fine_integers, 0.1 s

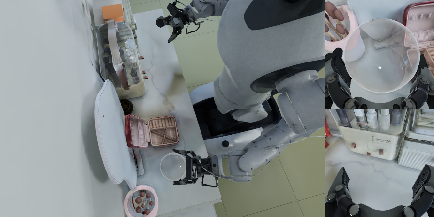R 248 -345 188, 93 24 -28, 25 -97 -2, 121. L 354 290 182, 92 -22 -32, -24 -97 -1, 111. Camera 401 309 961, -8 -32 -94, -97 24 0
24789,-34499,18812,-23687,-2786,-17786,12060,35397,29040,18242,24286,-3092,17532,11109

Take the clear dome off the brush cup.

24789,-34499,18812,-23687,-2786,-17786,12060,33123,27635,12140,24351,-3034,17242,7047
